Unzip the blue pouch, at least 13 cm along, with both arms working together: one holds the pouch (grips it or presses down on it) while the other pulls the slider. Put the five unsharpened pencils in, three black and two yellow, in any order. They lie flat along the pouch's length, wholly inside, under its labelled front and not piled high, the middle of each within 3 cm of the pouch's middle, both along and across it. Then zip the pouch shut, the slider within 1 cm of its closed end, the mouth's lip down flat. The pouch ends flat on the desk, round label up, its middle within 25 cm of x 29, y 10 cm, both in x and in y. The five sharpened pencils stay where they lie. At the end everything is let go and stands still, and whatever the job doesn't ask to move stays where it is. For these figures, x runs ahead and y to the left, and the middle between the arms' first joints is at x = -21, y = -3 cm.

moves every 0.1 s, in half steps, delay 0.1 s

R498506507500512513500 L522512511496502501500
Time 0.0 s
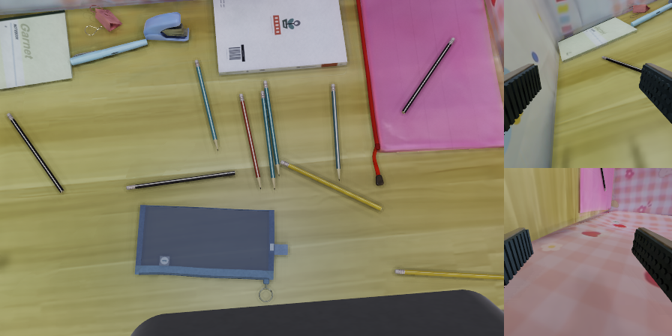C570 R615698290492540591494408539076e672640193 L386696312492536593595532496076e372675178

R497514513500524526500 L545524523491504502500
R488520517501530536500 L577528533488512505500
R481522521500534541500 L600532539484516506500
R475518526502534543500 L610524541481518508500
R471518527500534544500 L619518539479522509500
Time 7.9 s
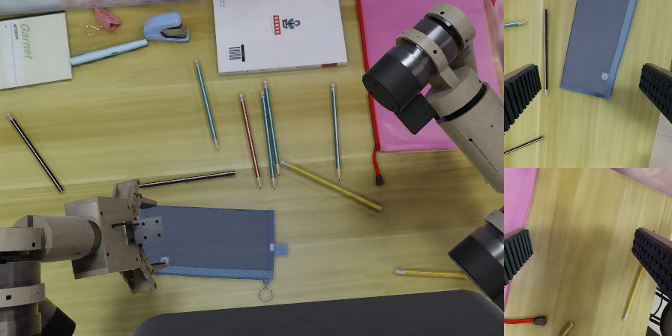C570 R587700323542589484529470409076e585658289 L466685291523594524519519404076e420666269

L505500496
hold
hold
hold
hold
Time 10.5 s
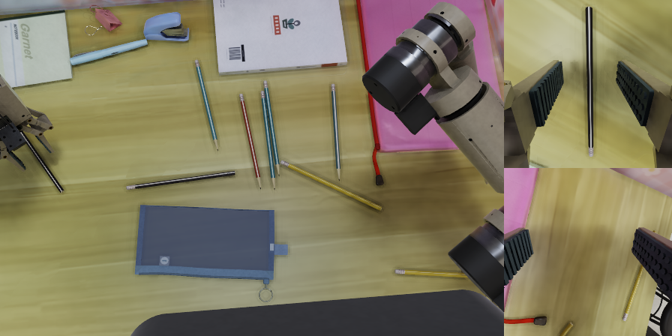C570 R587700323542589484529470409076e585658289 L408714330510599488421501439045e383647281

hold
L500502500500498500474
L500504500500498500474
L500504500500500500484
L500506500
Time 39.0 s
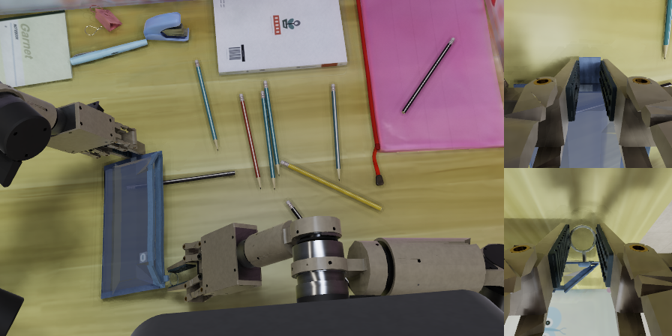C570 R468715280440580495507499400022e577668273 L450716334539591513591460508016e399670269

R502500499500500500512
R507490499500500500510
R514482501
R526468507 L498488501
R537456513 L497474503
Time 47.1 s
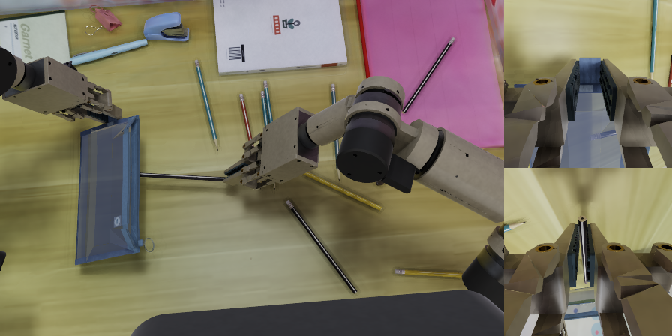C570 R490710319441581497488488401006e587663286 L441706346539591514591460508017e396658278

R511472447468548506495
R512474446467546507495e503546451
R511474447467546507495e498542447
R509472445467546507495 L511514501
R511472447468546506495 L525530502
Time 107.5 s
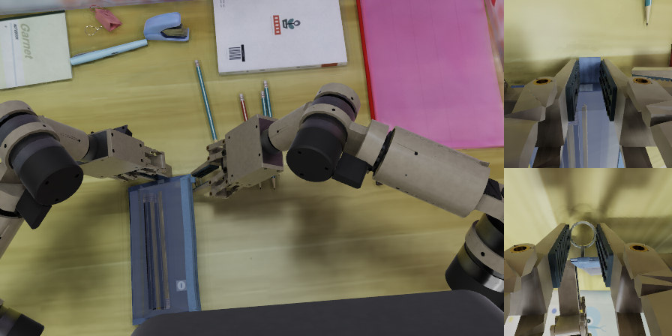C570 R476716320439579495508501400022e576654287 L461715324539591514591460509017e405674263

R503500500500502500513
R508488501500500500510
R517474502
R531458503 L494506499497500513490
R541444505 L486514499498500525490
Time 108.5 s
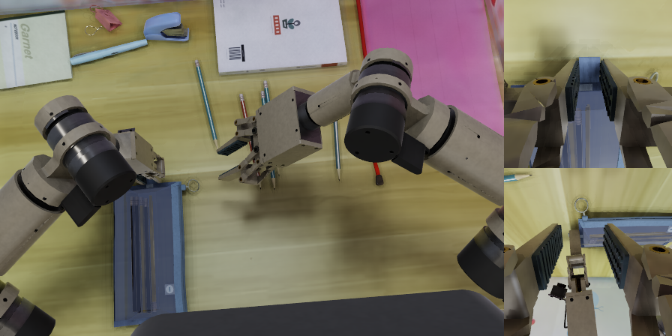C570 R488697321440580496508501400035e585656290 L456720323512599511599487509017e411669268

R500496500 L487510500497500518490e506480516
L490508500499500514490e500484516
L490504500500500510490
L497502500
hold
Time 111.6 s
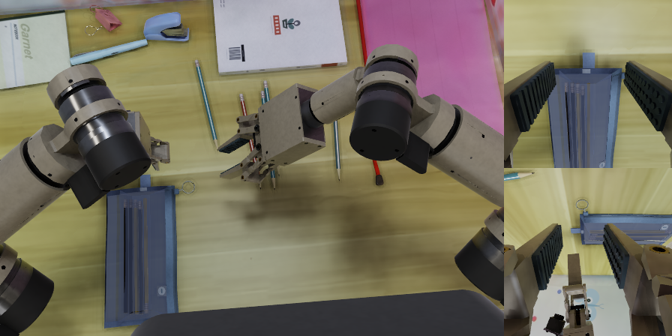C570 R488696321439580496508501400035e584656290 L453705323499600510600500509057e414657277

hold
hold
hold
hold
hold
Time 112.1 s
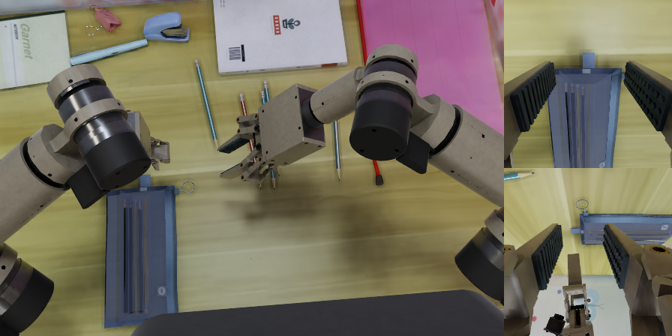C570 R488696321439580496508501400035e584656290 L453705323499600510600500509057e414657277

done
